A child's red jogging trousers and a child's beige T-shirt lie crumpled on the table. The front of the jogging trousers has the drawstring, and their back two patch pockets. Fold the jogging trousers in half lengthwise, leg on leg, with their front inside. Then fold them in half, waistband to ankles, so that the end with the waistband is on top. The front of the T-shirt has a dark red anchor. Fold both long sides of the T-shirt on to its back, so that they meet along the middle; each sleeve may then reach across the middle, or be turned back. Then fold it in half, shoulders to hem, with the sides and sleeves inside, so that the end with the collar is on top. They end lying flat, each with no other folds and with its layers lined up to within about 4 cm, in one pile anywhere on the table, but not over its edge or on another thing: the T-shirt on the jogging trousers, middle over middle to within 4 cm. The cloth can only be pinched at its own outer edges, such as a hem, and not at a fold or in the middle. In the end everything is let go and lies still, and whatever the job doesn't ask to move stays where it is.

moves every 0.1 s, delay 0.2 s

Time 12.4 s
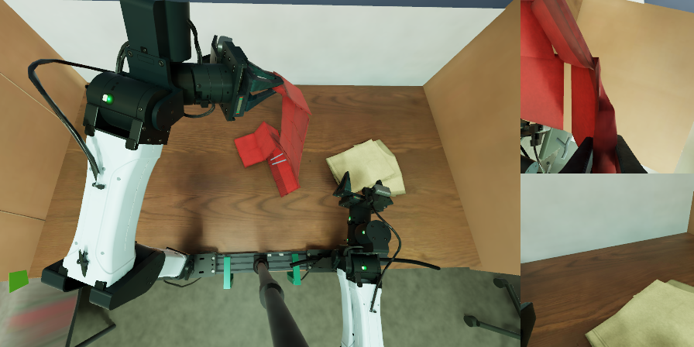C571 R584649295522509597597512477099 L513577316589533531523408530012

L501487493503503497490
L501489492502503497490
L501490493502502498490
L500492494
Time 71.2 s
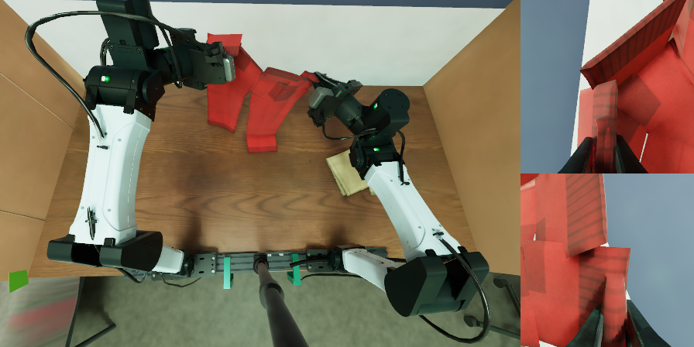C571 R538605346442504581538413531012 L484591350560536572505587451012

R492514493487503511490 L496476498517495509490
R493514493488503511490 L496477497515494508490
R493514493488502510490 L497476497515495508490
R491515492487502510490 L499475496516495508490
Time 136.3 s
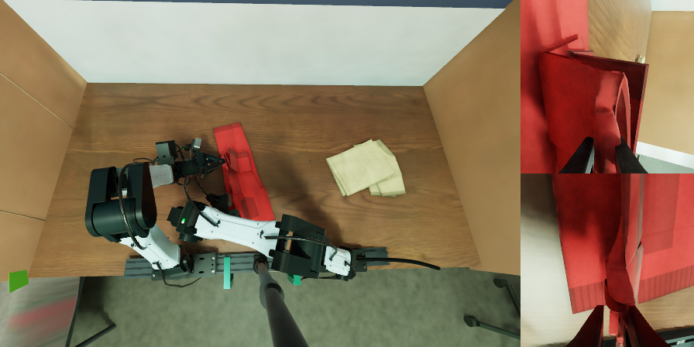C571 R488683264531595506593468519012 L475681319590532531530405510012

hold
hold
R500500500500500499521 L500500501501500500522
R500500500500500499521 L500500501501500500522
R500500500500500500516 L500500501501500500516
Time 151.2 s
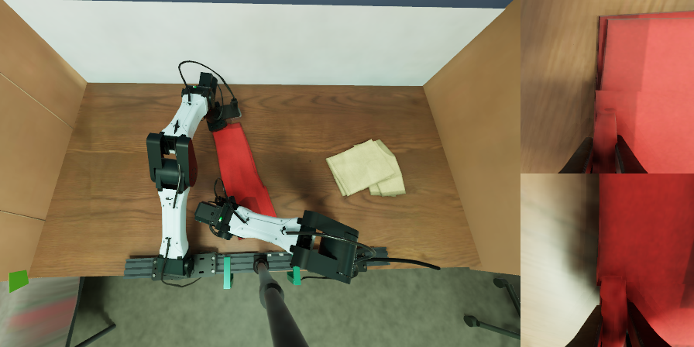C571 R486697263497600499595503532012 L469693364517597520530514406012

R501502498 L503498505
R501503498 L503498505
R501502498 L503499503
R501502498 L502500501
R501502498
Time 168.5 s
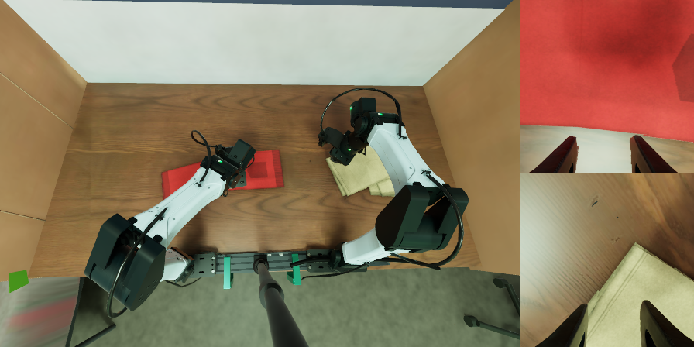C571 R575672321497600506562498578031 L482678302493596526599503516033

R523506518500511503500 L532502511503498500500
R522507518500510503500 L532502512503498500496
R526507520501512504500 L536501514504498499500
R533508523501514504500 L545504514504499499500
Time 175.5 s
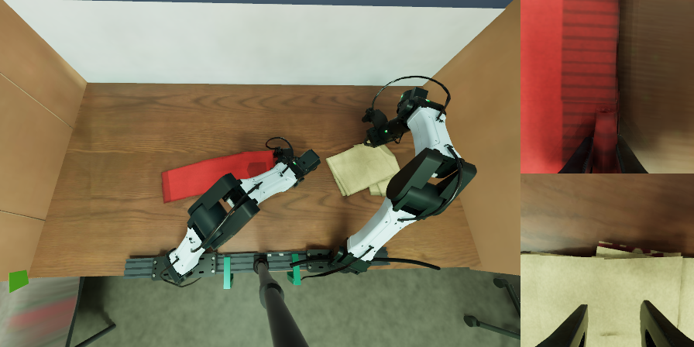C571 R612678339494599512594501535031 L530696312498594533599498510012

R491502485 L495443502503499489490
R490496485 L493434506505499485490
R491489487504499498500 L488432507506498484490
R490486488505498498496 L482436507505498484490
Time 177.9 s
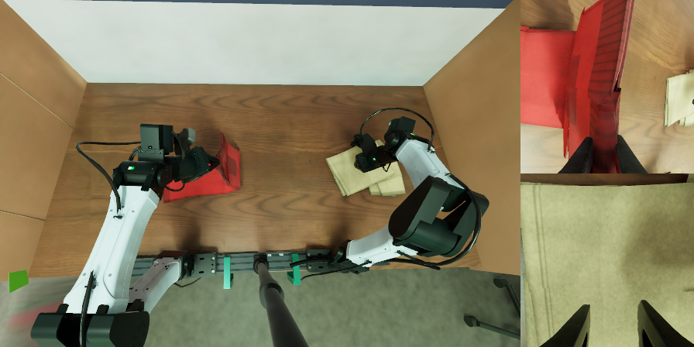C571 R601683318495599515593499537029 L473647305555574538573435521012

R487497486503497499495 L467492493511506487490
R487497485503497499495 L467496495511506487490
R487498486503498499500 L466498496512506488490
R487498486503497499500 L466500498514506490490
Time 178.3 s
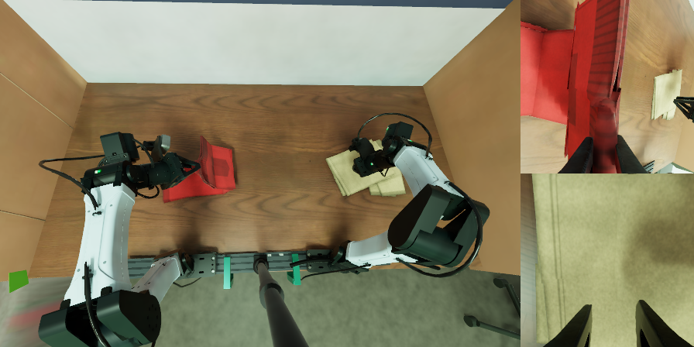C571 R599683314496599516593498537025 L459648301564565540563425522012

R487498486502497499500 L465501501516505491490
R487499485502498499500 L462500504518504493490
R487499486503498499500 L464505506519503495490
R487499485503498499500 L466511508520503497490
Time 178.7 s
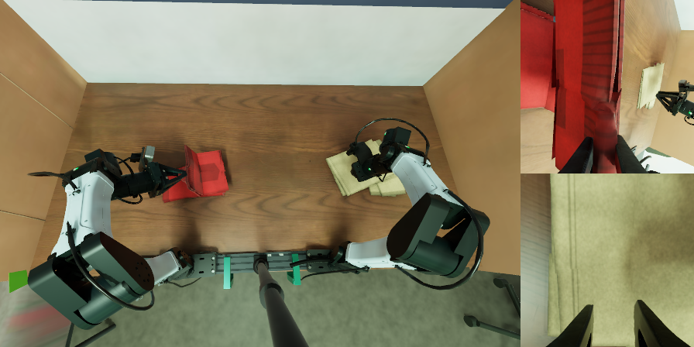C571 R596683311496599517592497538024 L448655298575554538548416524012

R488499485503498499500 L468515507518502497490
R488500485502498499500 L468518506516501497490
R488500485 L468521506515500498490
R488500486 L470521506514500498490
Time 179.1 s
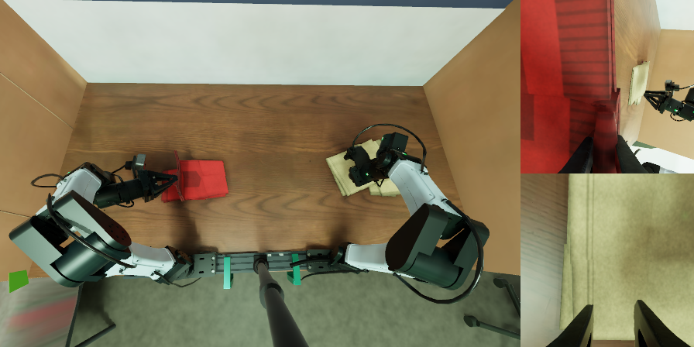C571 R594684307496598518592496540024 L439663297582542540537409519012

R490500489 L476512507513500501490
R491500490503499499500 L478509507512500501490
R492501490 L479507507511499500490
R492500489 L479510506509498499490
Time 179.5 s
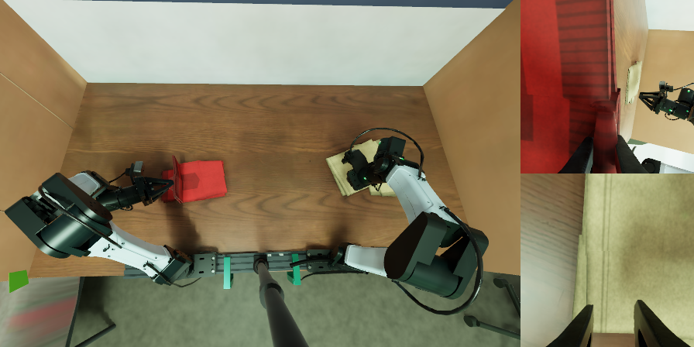C571 R592684304496598518591496540024 L434672296585533541530405514012

R492500491 L481508505509498500490
R492500492 L482505506508498501490
R493501492 L483503506508498502490
R493500493 L484503506507498502490
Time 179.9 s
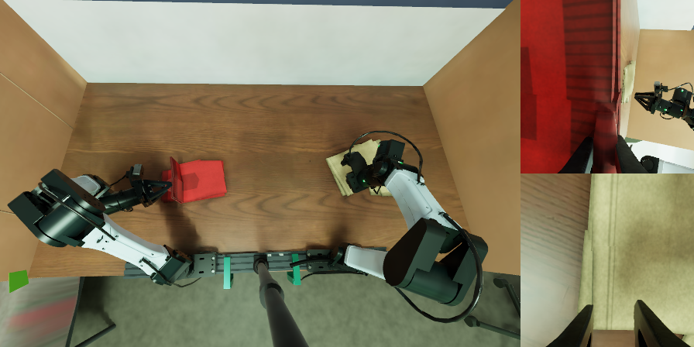C571 R591684303497598519591495540024 L431677296587526542524403511012

R494500493 L485503505506498501490
R494500493 L485503505505498501490
R493501493 L485503505505498501490
R494501493 L486501505505498502490
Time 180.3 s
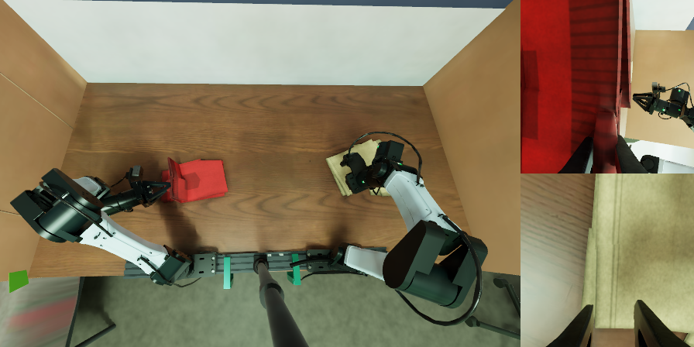C571 R591684302497598519591495540024 L429679296587523543521403508012

R494501494 L488499504504499503490
R495500495 L489497504504498504490
R495500495 L490497504504498503490
R495500495 L490497504503498503490
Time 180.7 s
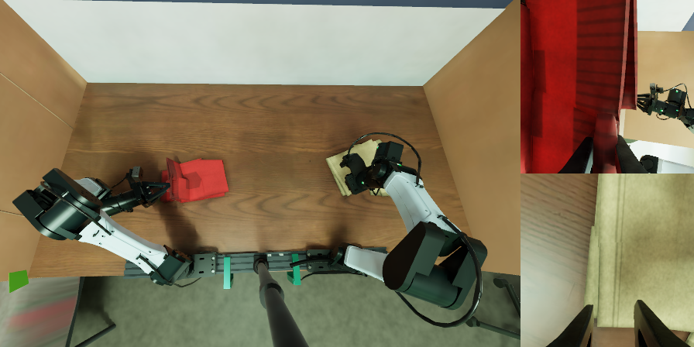C571 R590684301497598519591495540024 L428680296587521544520402507012

R496500496 L490497504503498503490
R498500498 L491497504503499503490
L494497503
L497497502
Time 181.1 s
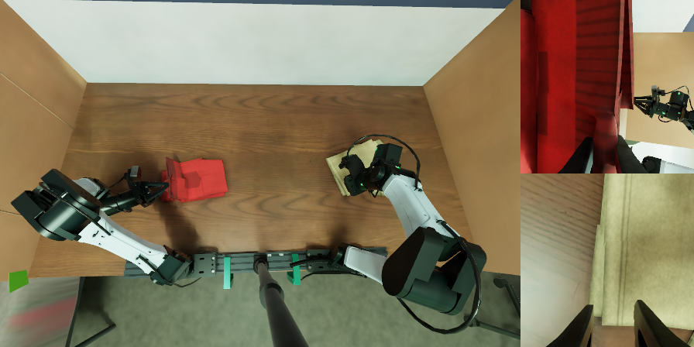C571 R589684300497598520591494541024 L427680297587522545521402506012

L499498501
hold
hold
hold
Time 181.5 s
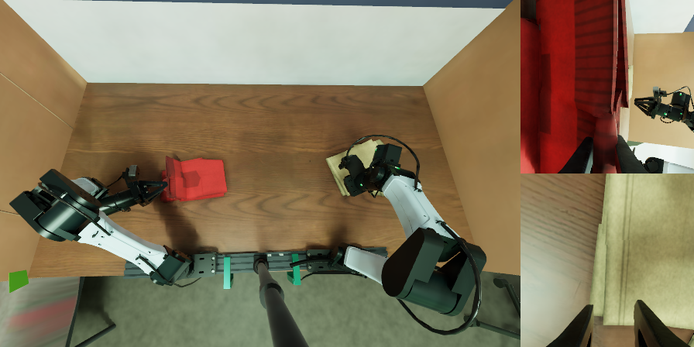C571 R589684300497598520591494541024 L426680297586522545522403505012

R500509500
R500517500
R500522498
R499518497497500502500
R499518496496500502494
R500516498497500502494
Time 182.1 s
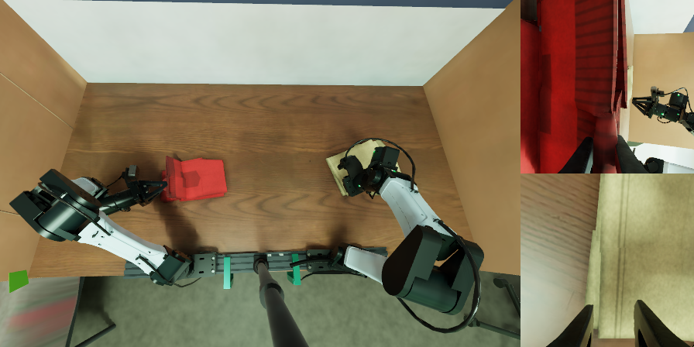C571 R589687301498597524591492541024 L426680297586522545522403505012

R500517497497501502500
R500517496496501502500
R500516496496501502500
R500516496497501502500
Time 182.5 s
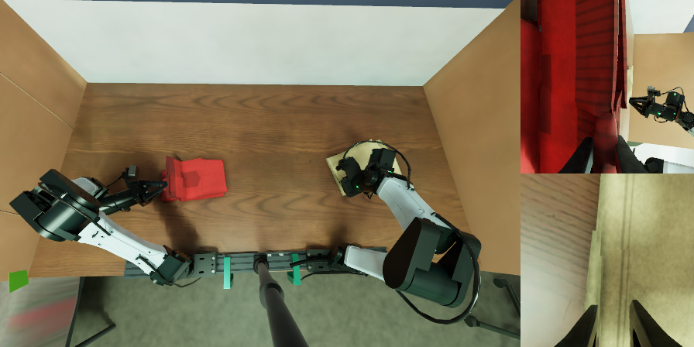C571 R590691301498597523591492541019 L426680297586522545522403505012

R500516496497501502500
R500513496497501502500
R499510496497501502500
R499507497497501502500
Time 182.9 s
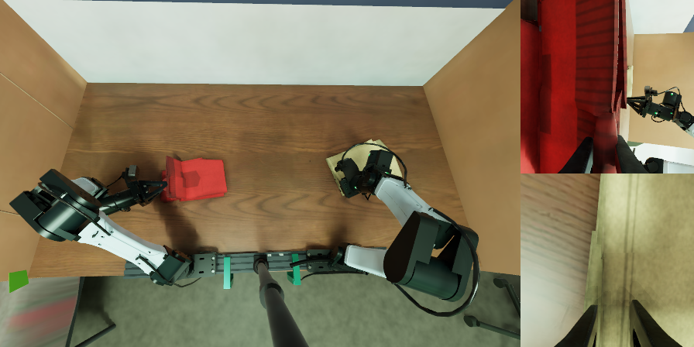C571 R590694302498597523591492540019 L426680297586522545522403505012

R500507496497501502500
R500507497497500502500
R500507497497500502500
R499505498
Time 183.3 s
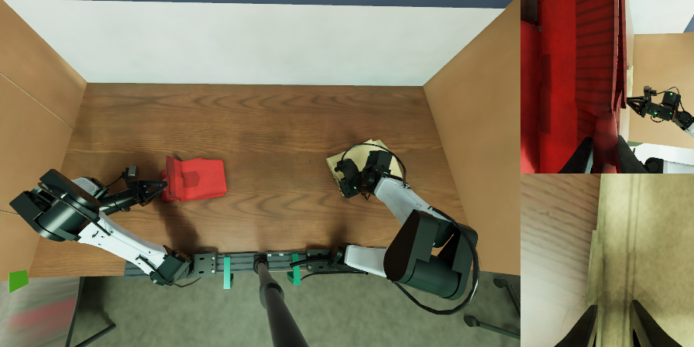C571 R590694301498597523591493540019 L426680297586522545522403504012

hold
hold
hold
R500499501500500501480 L500500500500500500522
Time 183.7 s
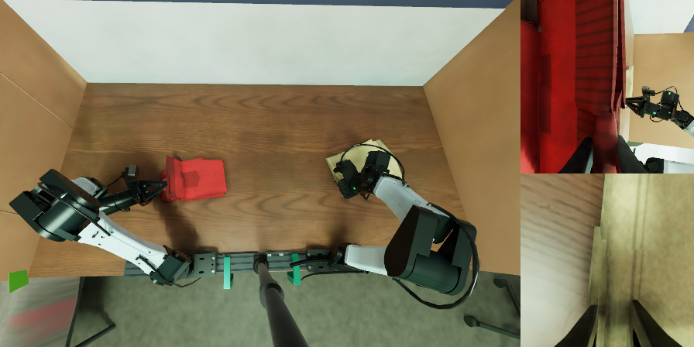C571 R589696301497598520591495540019 L426680297586522545523403504012

R501499501500500500480 L500500500500500500522
R501499501500500500489 L500500500500500500517
R501498501500500500489
R501498501500500500489
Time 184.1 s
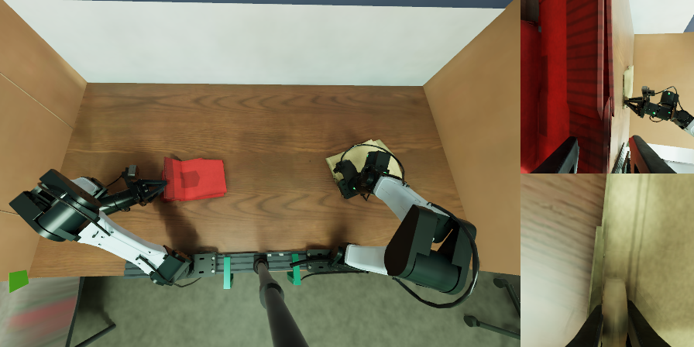C571 R589696300496598520591495540012 L426680297586522545523403504032

R501498502
R501498503
R501498503
R501498502
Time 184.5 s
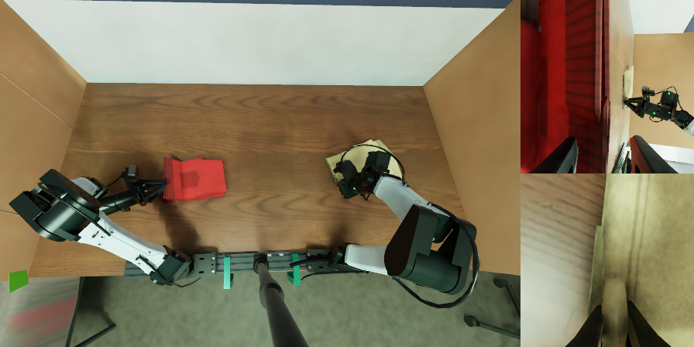C571 R589696300496598520591496540012 L426680297586522545523403504033

R501499502
R501499502
hold
hold
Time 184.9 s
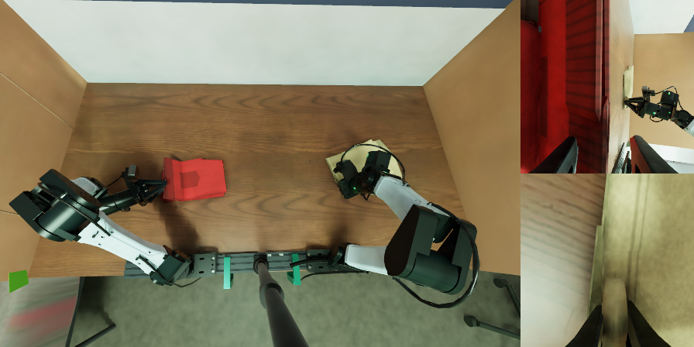C571 R589696300496598520591496540012 L426680297586522545523403504033

hold
hold
hold
R499485501499498498490 L494499499499496504500
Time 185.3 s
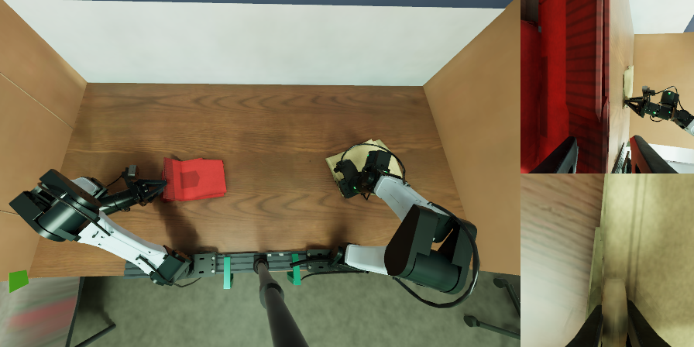C571 R589696301496598520591496540012 L426680297586522545523403504033

R497471503498496496490 L488497498499493507500
R497458508499495493490 L485495496497490508500
R499464511502495493490 L492497495494492503500
R499463513503495493490 L495499494492492502500
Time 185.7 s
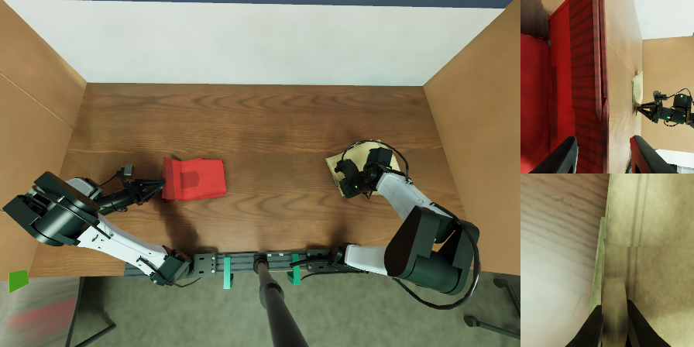C571 R588692299495599514591499542012 L422679298582528550532405501033

R496462509500494492490 L494501493492491503500
R494455510500493491490 L490499492492490505500
R497465511503494493490 L495500493492492501500
R496465512505492492490 L498499493493493502500
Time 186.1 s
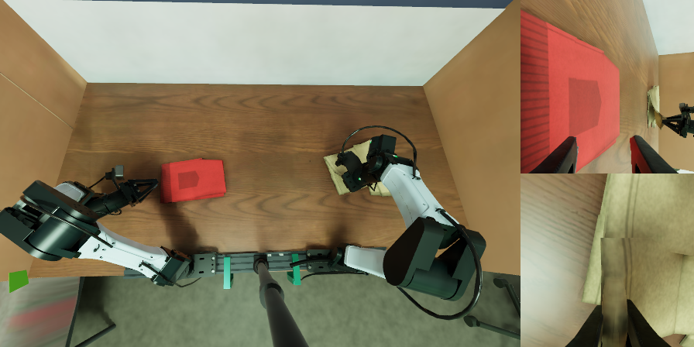C571 R587681302499599511588496547012 L417677298573536557541409505033

R491464510504488491490 L499499494494493504500
R488460513505486491490 L498497494495492506500
R488456515506484490490 L502492496498494507500
R487455515505484490490 L507490496499496506500
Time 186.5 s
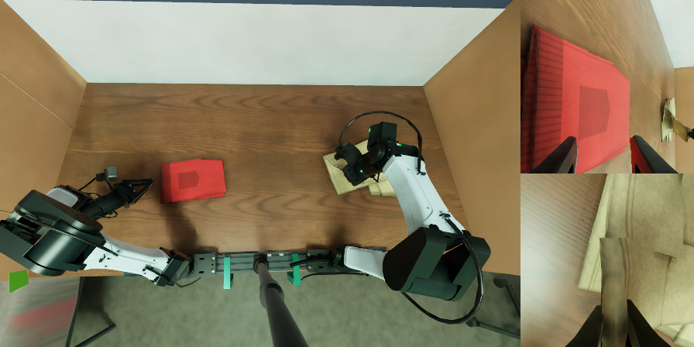C571 R585671305504599511583491555012 L414674298565544563550414508033

R486458514505484490490 L509490498500498507500
R484454517505482489490 L512486500502499510500
R482450517504480488490 L515483502504500513500
R479447519504478487490 L518479503505500514500
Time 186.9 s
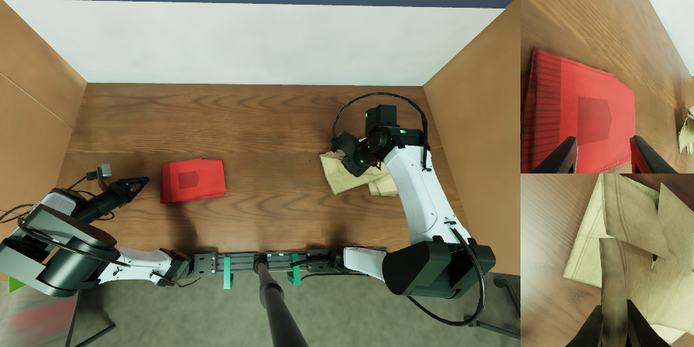C571 R580657309509598515571483568012 L413668298555549568562421506033

R478448519504477487490 L518479503505500514500
R478451516504477487490 L519482502505499513500
R478453514505477487490 L519485502505499513500
R481459510508477489490 L521486501505499513500
